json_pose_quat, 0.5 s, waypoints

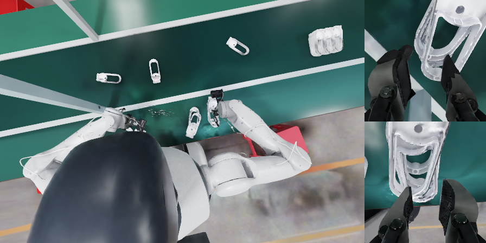R 245 -363 118, 7 0 -100, -7 -100 0, 29. L 287 182 113, -2 -6 -100, -87 50 -1, 28. Camera 176 -120 1069, 6 -2 -100, -20 -98 0
{"right": {"position": [0.245, -0.363, 0.118], "rotation": [0.000, 0.999, -0.033, 0.033], "gripper": 0.029}, "left": {"position": [0.287, 0.182, 0.113], "rotation": [0.024, 0.499, -0.866, 0.019], "gripper": 0.028}}

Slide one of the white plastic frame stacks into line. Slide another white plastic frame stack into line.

{"right": {"position": [0.240, -0.368, 0.100], "rotation": [0.001, 0.994, -0.107, 0.012], "gripper": 0.028}, "left": {"position": [0.288, 0.187, 0.100], "rotation": [0.004, 0.443, -0.897, 0.005]}}
